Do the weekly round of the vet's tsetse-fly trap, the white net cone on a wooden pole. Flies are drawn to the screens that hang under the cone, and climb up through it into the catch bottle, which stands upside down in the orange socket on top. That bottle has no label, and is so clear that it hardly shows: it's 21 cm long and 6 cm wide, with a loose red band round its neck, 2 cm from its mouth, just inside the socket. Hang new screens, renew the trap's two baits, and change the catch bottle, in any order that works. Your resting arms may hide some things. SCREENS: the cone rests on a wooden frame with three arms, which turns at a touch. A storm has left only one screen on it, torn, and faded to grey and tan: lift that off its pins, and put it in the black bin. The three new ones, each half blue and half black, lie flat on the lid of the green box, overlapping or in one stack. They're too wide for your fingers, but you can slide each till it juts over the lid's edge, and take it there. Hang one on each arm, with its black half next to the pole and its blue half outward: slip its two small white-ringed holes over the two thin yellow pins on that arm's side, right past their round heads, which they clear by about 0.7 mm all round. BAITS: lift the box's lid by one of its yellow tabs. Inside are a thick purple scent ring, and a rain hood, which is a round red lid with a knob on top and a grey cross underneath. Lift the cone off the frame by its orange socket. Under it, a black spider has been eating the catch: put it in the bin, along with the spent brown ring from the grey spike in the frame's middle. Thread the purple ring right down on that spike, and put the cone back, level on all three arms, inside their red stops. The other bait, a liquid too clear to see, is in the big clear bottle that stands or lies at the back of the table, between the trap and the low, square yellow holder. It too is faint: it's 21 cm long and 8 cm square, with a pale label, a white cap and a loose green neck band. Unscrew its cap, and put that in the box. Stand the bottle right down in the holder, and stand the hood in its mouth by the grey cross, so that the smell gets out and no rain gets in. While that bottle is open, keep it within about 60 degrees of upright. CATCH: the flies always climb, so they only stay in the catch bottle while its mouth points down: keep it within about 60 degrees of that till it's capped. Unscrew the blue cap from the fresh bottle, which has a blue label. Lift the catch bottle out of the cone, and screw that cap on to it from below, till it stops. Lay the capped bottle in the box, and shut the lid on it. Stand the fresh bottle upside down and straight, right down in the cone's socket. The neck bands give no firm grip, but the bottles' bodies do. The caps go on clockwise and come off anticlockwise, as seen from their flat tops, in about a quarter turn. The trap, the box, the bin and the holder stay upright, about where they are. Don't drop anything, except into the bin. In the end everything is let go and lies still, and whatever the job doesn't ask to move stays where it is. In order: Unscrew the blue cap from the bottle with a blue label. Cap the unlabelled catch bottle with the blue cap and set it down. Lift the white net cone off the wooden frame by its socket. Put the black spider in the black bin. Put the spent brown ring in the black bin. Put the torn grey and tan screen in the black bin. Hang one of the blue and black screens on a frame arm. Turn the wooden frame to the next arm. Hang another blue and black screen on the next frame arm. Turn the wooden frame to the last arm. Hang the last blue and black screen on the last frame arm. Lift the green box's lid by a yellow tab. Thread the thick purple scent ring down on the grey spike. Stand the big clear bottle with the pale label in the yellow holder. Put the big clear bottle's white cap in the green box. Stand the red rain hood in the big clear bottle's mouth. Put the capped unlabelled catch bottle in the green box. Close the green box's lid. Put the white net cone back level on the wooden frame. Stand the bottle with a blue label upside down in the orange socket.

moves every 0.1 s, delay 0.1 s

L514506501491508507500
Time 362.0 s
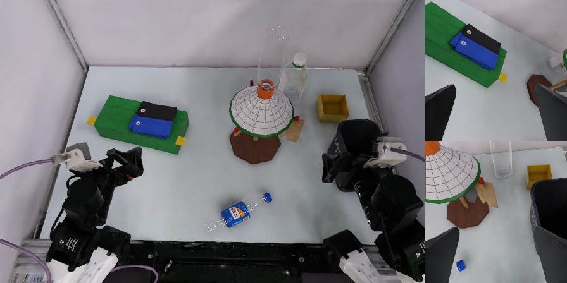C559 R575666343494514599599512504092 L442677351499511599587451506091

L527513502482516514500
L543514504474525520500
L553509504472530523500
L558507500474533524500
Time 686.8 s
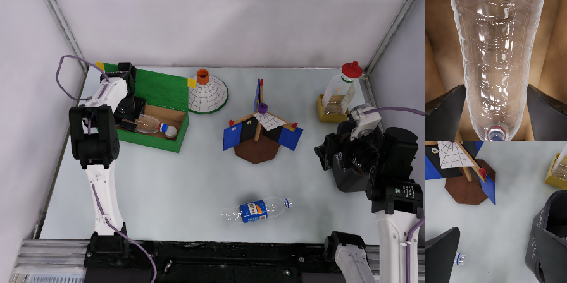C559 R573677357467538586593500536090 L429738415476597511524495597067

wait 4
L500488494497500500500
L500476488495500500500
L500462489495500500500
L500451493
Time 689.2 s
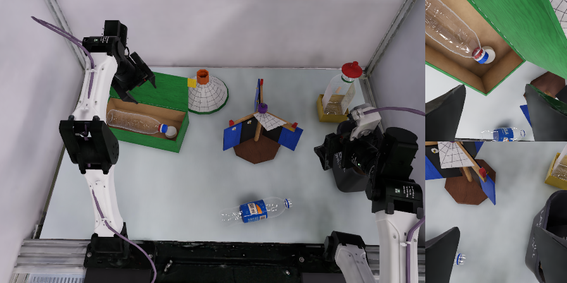C559 R573677357467538586593500536090 L447695416510592537582471550067

L536456508531552502494
L534457508532552503500
L533463508532552504500
L533470507532552505500
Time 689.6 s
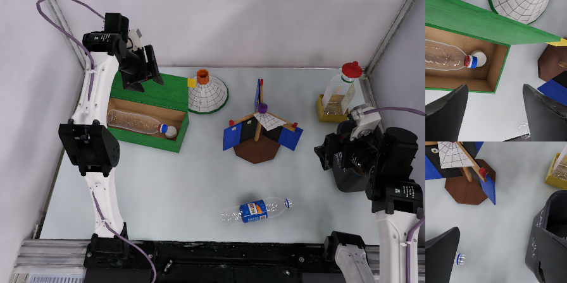C559 R573677357467538586593500536090 L455687416529583547594467501061

L533475508533551506500
L533477509534551506500
L532480508534550505495
L532482508535549505495
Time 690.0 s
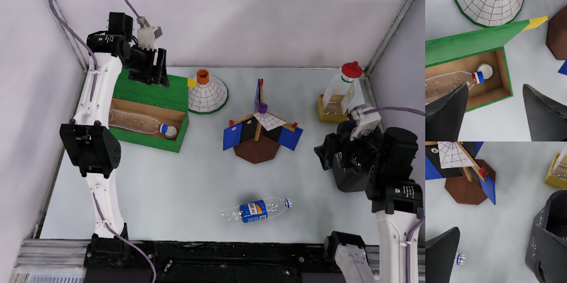C559 R573677357467538586593500536090 L461685416546575547585477452061

L531488507533547504495
L530490507533545503500
L530489507532543501500
L529492506530540500500
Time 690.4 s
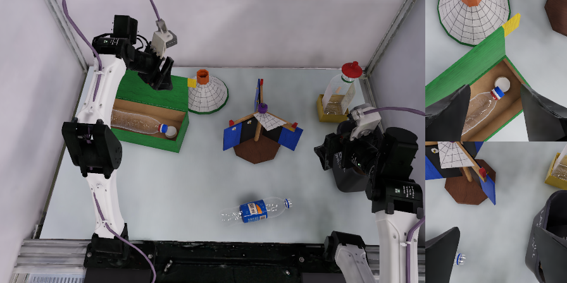C559 R573677357467538586593500536090 L465687416561568542559497419056

L527496505528538499500
L527501504526536498500
L524505505524534497500
L523508506521531496500
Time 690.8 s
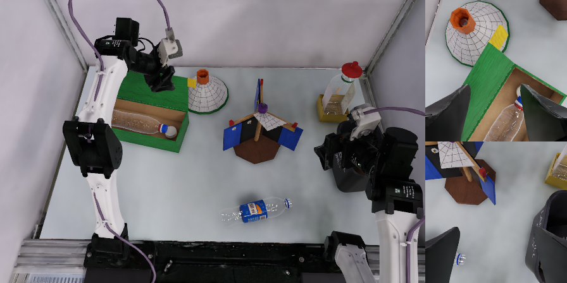C559 R573677357467538586593500536090 L468687417572560535529519406056

L520511506517527495500
L518511505514522494500
L515504502509516494500
L513498500506511494500
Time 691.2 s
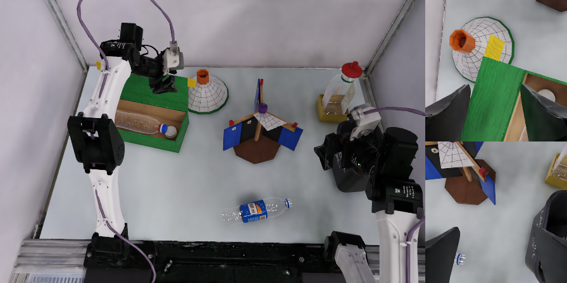C559 R573677357467538586593500536090 L471692419579556526508533406056

L511497499503507494500
L509496499501505495500
L509496498500504495500
L508497498500503495500
